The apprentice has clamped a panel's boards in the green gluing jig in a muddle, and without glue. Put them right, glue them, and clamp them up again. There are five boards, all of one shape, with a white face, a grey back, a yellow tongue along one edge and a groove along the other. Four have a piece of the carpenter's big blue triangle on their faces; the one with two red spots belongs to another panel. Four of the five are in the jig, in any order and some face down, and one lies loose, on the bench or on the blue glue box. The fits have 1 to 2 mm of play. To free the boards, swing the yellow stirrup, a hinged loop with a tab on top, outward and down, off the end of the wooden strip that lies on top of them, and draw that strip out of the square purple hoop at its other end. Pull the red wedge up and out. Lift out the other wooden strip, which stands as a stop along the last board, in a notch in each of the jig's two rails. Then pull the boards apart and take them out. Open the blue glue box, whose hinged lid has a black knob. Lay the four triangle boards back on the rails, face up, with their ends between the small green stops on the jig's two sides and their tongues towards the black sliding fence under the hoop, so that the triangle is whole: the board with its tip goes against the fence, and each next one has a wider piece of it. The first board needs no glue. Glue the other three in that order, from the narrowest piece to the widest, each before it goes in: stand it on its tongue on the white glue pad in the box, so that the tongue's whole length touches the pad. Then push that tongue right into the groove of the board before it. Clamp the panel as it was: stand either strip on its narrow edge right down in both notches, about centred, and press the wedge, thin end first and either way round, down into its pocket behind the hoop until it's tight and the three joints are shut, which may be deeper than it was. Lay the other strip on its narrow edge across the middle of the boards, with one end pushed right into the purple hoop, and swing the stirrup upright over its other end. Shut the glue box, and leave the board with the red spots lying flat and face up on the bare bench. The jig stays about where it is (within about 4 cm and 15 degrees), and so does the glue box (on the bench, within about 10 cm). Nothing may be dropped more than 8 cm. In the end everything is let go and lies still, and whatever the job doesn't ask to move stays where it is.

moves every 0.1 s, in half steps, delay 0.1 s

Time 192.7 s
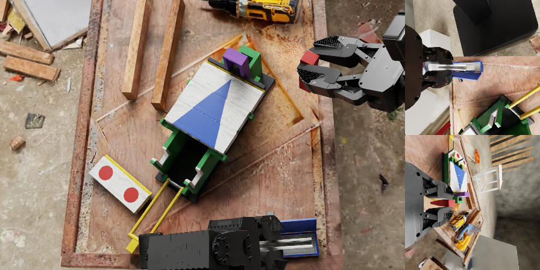C568 R510671341426543552557500582022e612600257 L495693268542590510497491600015e410647213

L501532498
L498520499e490496505
L496518499e489494509
L496516501
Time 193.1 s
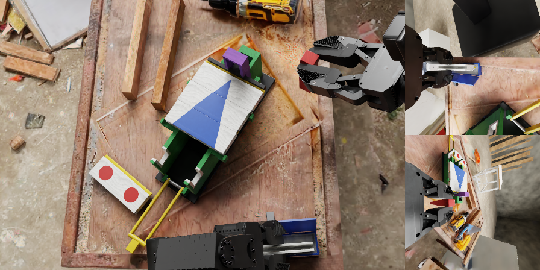C568 R510671341426543552557500582022e612600257 L495698268542590510497491600015e410647211

L496512499
L495510496498500501500
L492512498
L491514495
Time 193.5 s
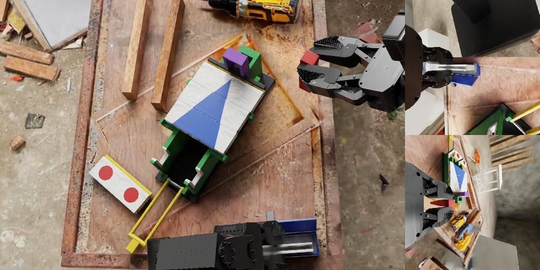C568 R510671341426543552557500582022e612600257 L495699268543590509497491600015e409647211

L489518495497498503500e492496506
L486522492495498505500e493496509
L488518492495500505500
L488518490496500505500
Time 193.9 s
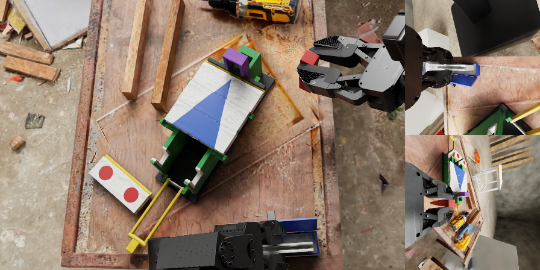C568 R510671341426543552557500582022e612600257 L495700268542590509497491600015e409647211

L488518490
L488516490
L488516492495498503500
L488516492495498503500
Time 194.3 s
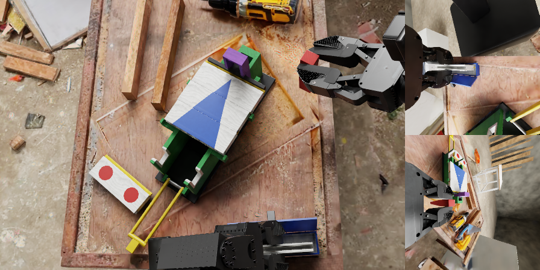C568 R510671341426543552557500582022e612600257 L495700268542590509497491600015e409647212

L488516490
L488514490
L488514490
L488514490
L488514490
L488514490
L488514490
L488514490
L493470494
L497424497
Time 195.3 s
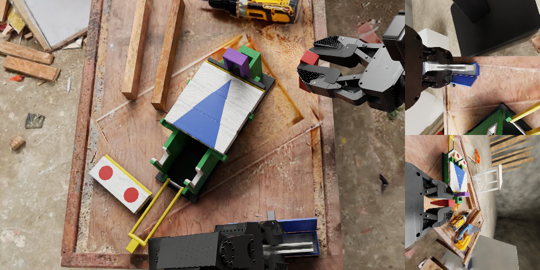C568 R510671341426543552557500582022e612600257 L493699266540591507496494600015e408646214

L502392515508506494500
L494394521514512487500
L482422518518516482500
L481440522523520477500
